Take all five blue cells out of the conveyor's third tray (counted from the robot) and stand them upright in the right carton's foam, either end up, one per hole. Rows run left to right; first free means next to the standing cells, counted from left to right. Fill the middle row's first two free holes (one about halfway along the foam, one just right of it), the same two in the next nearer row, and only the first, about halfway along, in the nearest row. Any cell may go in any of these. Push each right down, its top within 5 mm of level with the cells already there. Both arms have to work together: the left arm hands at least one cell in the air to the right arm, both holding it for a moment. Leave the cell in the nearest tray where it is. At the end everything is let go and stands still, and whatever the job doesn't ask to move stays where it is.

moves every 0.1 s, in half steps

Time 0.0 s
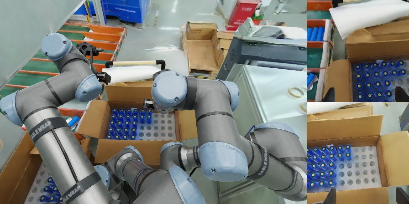C551 R512632351504588547600500491088 L439633387505589546600499490088

L485514518498502501462
L472528535496502501462
L451550561492504503462
L435568581488506502490
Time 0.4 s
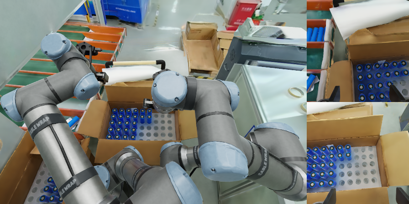C551 R512632351504588547600500491088 L436636391505589545599500490067

L415588605484506503476
L400602623482508504492
L390612637480508505500
L385618645480510505500
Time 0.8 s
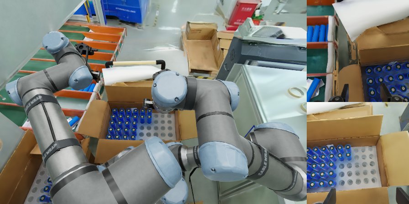C551 R512632351504588547600500491088 L425647405505592538599500487050

L382622648480510505500
L380624651480510505500
L379624652480510505500
L379626652480510505500
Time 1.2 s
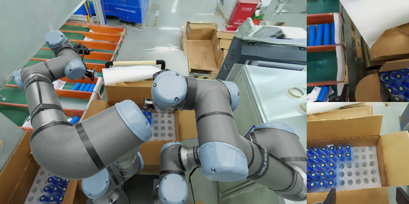C551 R512632351504588547600500491088 L409663425505596529598501482050

L379626652479510505500
L379626653479510505500
L379626653479510505500
L379626653480510505500
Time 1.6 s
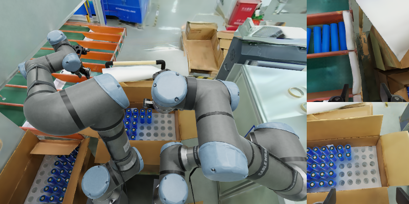C551 R512632351504588547600500491088 L396676441504598521598501478050

L379626652480510505500
L379628652480510505500
L379628652479510505500
L379628652479510505500
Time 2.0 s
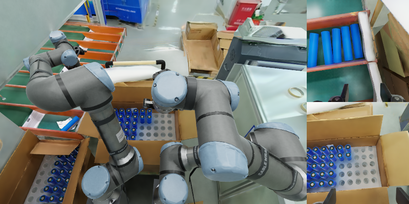C551 R512632351504588547600500491088 L381691460503599513597501474050

L379628652479510505500
L380628649479510505500
L384640637480510505500
L390652624482508504500
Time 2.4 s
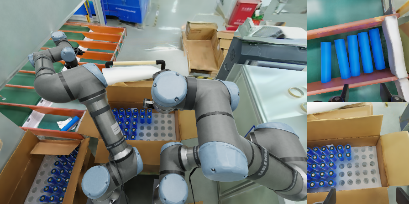C551 R512632351504588547600500491088 L366706478501600504596500470050

L402672591488506502500
L416688563492504503500
L412682539
L400670524
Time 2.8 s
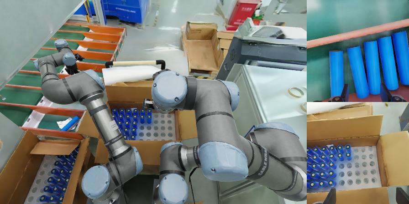C551 R512632351504588547600500491088 L355727487500600500595500468050

L398642516
L398618512
L416588508
L434566506
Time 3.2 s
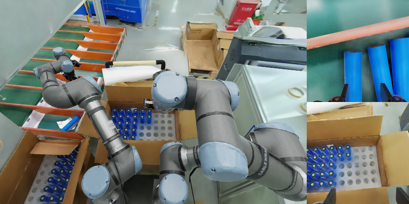C551 R512632351504588547600500491088 L344742489500600500595500468050

L456542502
L473526501
L485514499
L491508499
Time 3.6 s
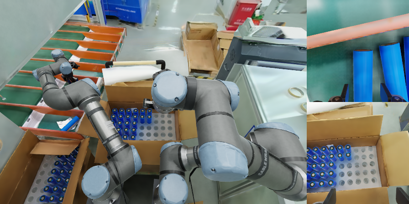C551 R512632351504588547600500491088 L340746489500600500595500468050

L495504498
L497502499
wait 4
L499504496
L499508490
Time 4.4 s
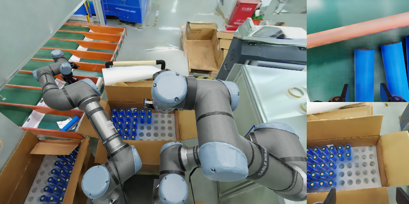C551 R512632351504588547600500491088 L339747489500600500595500468050

L497514486
L494516483
L495518487
L497520491
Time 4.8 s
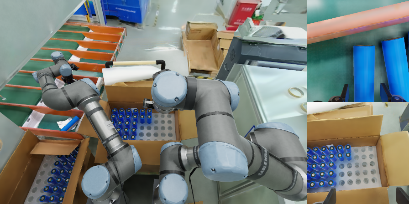C551 R512632351504588547600500491088 L339749487500600500595500468050

L498522494
L499524498
L498526501
L500528500
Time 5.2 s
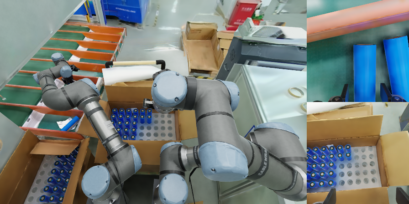C551 R512632351504588547600500491088 L339752487500600500595500468050

L500530500
L500528500
L500522500
L500516500
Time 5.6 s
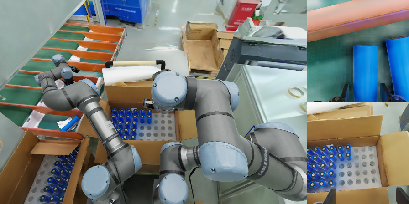C551 R512632351504588547600500491088 L339755487500600500595500468050

L500510500
L500506500
hold
hold
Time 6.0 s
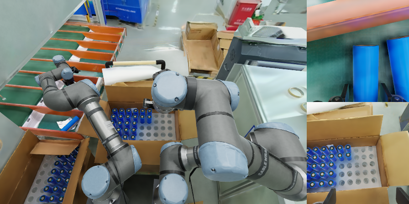C551 R512632351504588547600500491088 L339756487500600500595500468050

hold
hold
hold
R494500506499500503469 L502498499499502498460
R487502513496500508469 L502498499499502498460
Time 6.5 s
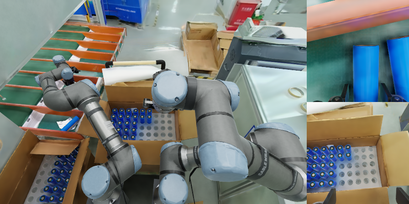C551 R512632351504588547600500491088 L339756487500600500595500468050

R481502517495500510469 L502496499499500498460
R476504523493498511490
R467504533491498516478 L500498500500500500463
R459506540488498519493 L500498500500500500465
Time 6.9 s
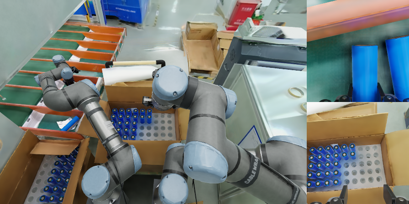C551 R508632354499590544600506492057 L339756487501600500595499468035

R448506552484498527500 L499490503500500500465
R439508561481498532500 L500482506500500500465
R431508570481496536500 L507452514
R427508576479496539500 L515424520
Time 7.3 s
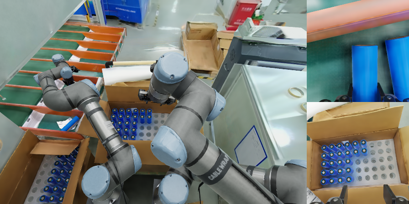C551 R502633360488592537598516491057 L339754487501600499595499468035

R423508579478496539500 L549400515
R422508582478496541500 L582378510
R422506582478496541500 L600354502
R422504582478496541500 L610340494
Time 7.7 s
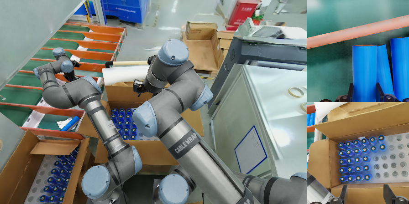C551 R492634369472592528595531491057 L346740489501600500595499468032

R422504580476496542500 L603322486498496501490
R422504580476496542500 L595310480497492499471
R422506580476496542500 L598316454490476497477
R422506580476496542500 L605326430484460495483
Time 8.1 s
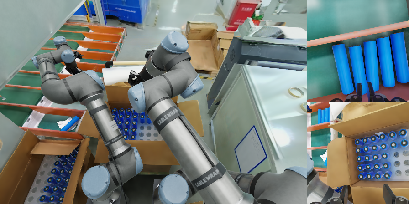C551 R483635378456588518588546488057 L358718486501600498596498472009

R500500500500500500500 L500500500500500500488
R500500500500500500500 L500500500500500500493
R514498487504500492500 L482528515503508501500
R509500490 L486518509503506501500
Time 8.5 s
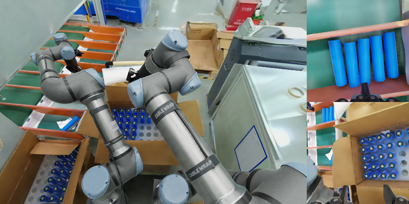C551 R481635380454587517587548488057 L360715485502600497597497475000

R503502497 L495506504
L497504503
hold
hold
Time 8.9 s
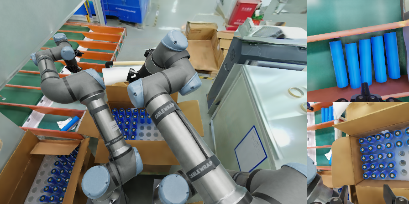C551 R482635379454587517587548488057 L360715485502600497596498474000

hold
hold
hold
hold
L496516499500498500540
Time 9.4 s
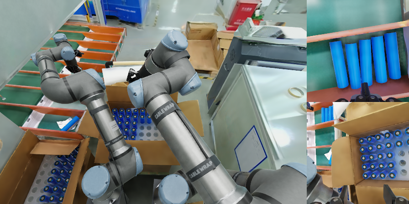C551 R482635379454587517587548488057 L360716486502600497596498474000

L491534499500494500540
L480580496503486501540
L470624493503478503540
L452646495503476497537
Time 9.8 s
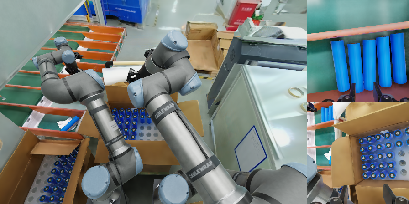C551 R482635379454587517587548488057 L357724485501600498598499478035

L435656497501476489521
L422634501499482479510
L413610504497488472510
L424576505497494472500
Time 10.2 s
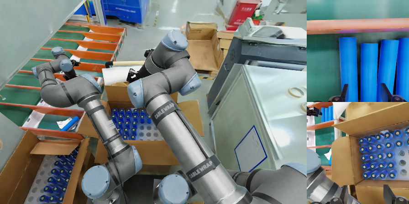C551 R482635379454587517587548488057 L349740486508600499599492486051

L436554503498498475500
L458532502498498482500
L477518500498500488500
L489508499500500494500
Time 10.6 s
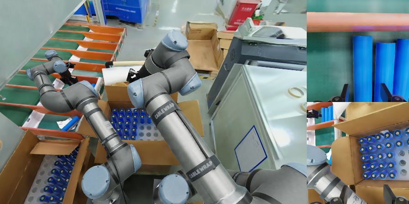C551 R482635379454587517587548488057 L342745486516599498598483487050

L496504499
hold
hold
hold
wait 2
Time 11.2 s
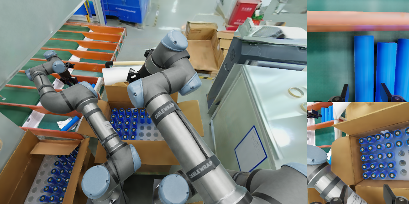C551 R482635379454587517587548488057 L342746486517598498598482487050

L502506499498500501489
L504512499498498501489
L506520498498498501489
L506524500
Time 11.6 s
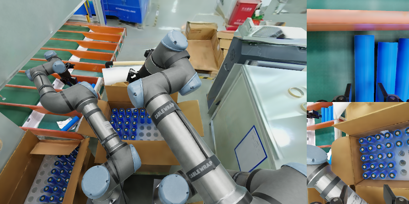C551 R482635379454587517587548488057 L342747486517598498598482488041

L508528499
L506528500
L506526500
L506524500
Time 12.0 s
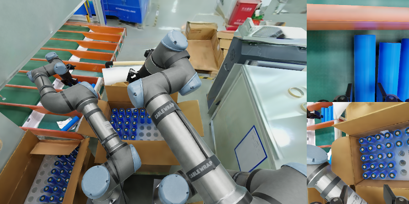C551 R482635379454587517587548488057 L343750486517598498598482488039

L506522500
L504520501
L504514501
L504510501
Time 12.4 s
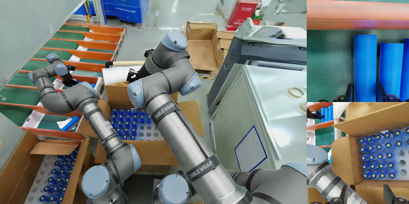C551 R482635379454587517587548488057 L343752486517598498598482488039

L503506501
L503504501
hold
hold
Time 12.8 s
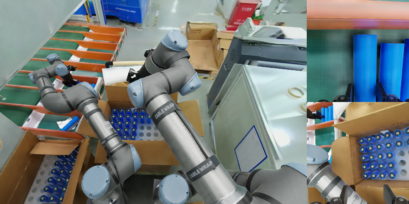C551 R482635379454587517587548488057 L343753486517598497598482488039

hold
hold
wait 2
R497500503501500502500 L499500498500500500461
R496500506499500503500 L499500498500500500461
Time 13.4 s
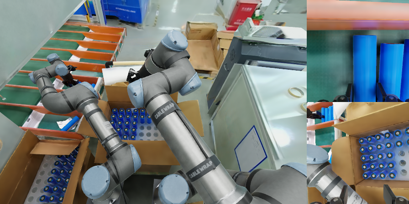C551 R481635379454587517587548488057 L343752486517598497598483488039

R492500507498500505500 L499498498500500500461
R491502510498500505500
R486500513496500508500 L499494498500500500468
R481500519495500510500 L499490498500500500468
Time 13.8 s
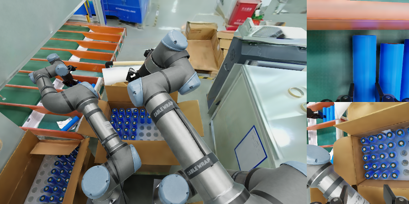C551 R480635381452587516586550487057 L344753486517598497598483488033

R475500526492500513500 L500468500501500502468
R468502530491498516500 L500444500
R462502536488498519500 L531424498503500516490
R457502542486498522500 L563412493504500530490
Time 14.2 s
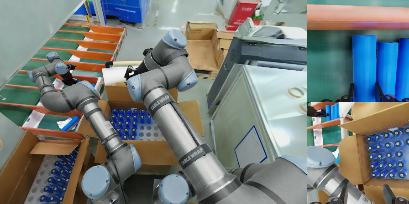C551 R477635384447584512583554486057 L344748486515599498598485488033

R454502545485498524500 L578386492505500532490
R451502548486498526500 L583366490505500532490
R450504551484498529500 L576334489503500522490
R448504552484498529500 L569312487500498513490
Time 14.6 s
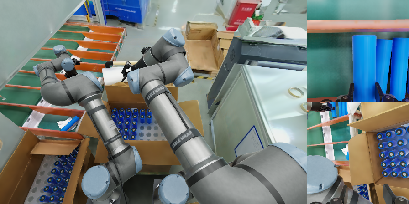C551 R471636390438578507577562482057 L354733485503600499599497488033

R449504554484498529500 L578306467493486504490
R449504554484498529500 L589310446486474496490
R448502552484498527500 L606322421480460490490
R448502552484498527500 L619332402475450488490
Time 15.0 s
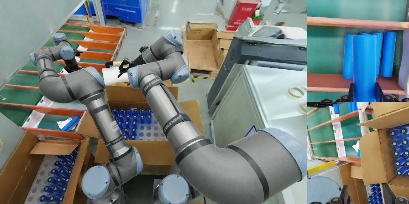C551 R464636396429571501569569479057 L364710479503600494600497497033

R449504549485498524500 L629342390471444484490
R452506546487498524500 L636348384469440483490
R455510543488498521500 L638354379469438483490
R457512540489498518500 L641358376466436482490
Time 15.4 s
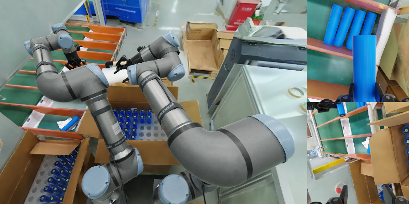C551 R458637401423564496562574475057 L379692466513598484597491522033

R459514535493498515500 L644366370466436482490
R462516530493500511500 L649374367464434481490
R465516527494500508500 L651382362464432481490
R467518522496500506500 L654390358464432481490
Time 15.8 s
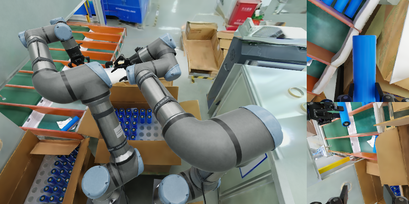C551 R454639405420559494558577473057 L397677450526593475586489549033

R470518519 L656398356461430479490
R474518515 L658404355461430479490
R477516512 L653410359463432479490
R480514511 L648414363464434481490
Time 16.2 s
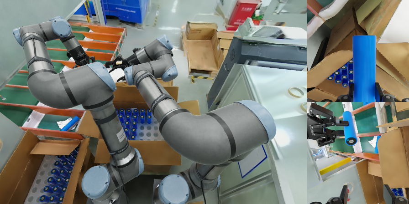C551 R451641407419558494557577472057 L416665433542586471568492573033

R484512508 L628426380469442483490
R487510506 L612436394471450484490
R489508506 L587452420479462488490
R492506503 L564464440484470491490
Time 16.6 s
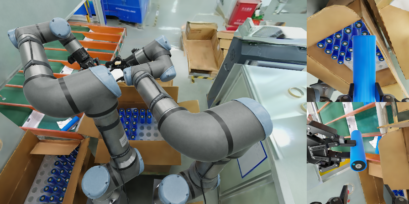C551 R449642408419558494557577472057 L430657419553579471550498587033

R494504502 L542476462490480495490
R496504501 L524484477495488498490
L513490487497494499490
L506494494
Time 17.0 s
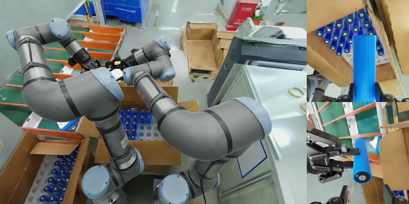C551 R449643408419558494557577472057 L433655416556578472545500590033

L503496497
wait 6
R489504506499498503500
R478510510
R462522517498498505500
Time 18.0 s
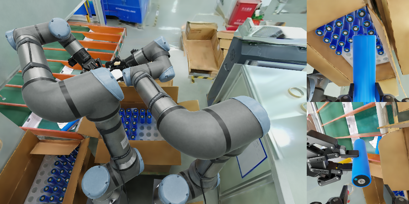C551 R447644409419558493557577472057 L434655416557578472544500590033

R451530523
R453530523
R458528519
R470520512
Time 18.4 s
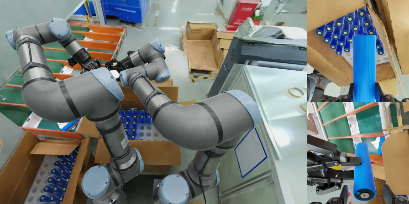C551 R442647411418557492556578472057 L434655416557578472544500590033

R482512508
R491506505
R495502504
hold
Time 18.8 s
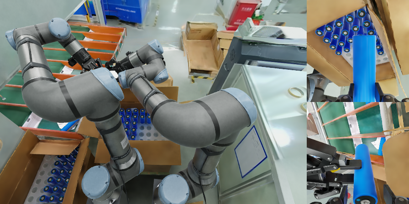C551 R440649412418556492556578472057 L434655416557578472544500590033

hold
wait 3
R500500500500500500460
R500500500500500500460
R500500500500500500460
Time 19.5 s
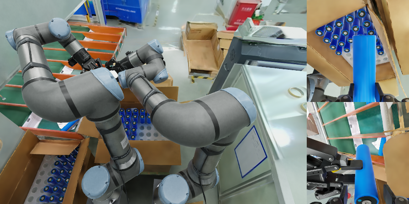C551 R440649412418556492556578472052 L434655416557578472544500590033

hold
R502500499500500500460
R501500497500500500466
R501500497500500500466
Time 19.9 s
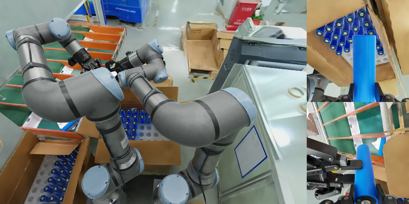C551 R440649412418556492556578472035 L433655416556578472544500590033

R501500497500500500466
hold
hold
L500498500500500500518
L498498501500500500518
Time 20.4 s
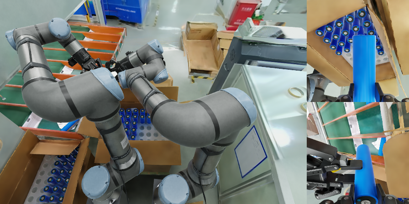C551 R440649412418556492556578472035 L434655416556578472544500590033

L497496503500500500518
R502498499 L495492504500500500518
R504496499 L480476511500500500515
R508492497 L466462518
